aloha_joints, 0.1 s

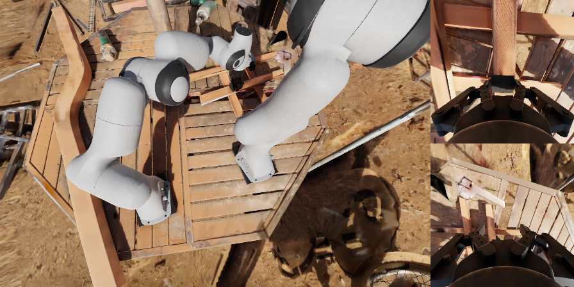R joints -5 -7 -41 -130 -5 124 2, 339 -642 268, 0 1 -100, -100 1 0, 85. L joints -43 55 -18 -74 18 125 -22, 411 -345 55, -1 1 -100, -100 -3 1, 54. Camera -181 1 864, 33 -12 -94, -35 -94 0
[-0.755, 0.956, -0.319, -1.295, 0.320, 2.184, -0.385, 0.63, -0.096, -0.129, -0.721, -2.269, -0.093, 2.169, 0.031, 1.00]

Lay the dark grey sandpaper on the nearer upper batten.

[-0.755, 0.956, -0.319, -1.295, 0.320, 2.186, -0.385, 0.92, -0.096, -0.129, -0.721, -2.269, -0.093, 2.169, 0.031, 1.00]
